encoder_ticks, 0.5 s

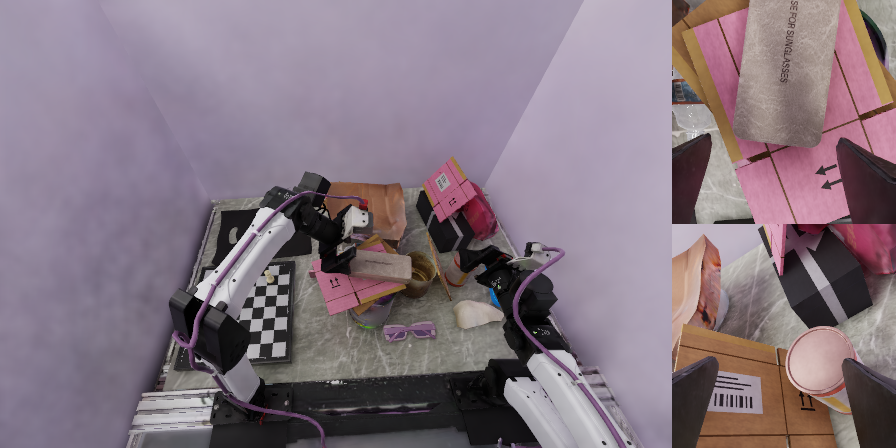R joints -2 34 18 7 3 29, 290 -309 185, 98 -9 -17, -16 -87 -47, 88. L joints -29 100 103 -70 42 56, 286 42 243, -6 -73 -68, -100 7 1, 88. Camera -82 72 826, 63 -1 -78, -5 -100 -3
2023,2440,2248,2129,2079,2378,88,1723,3188,3222,1256,2522,2681,88

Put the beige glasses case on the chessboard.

2023,2440,2248,2129,2079,2378,88,1706,3225,3261,1229,2586,2754,88
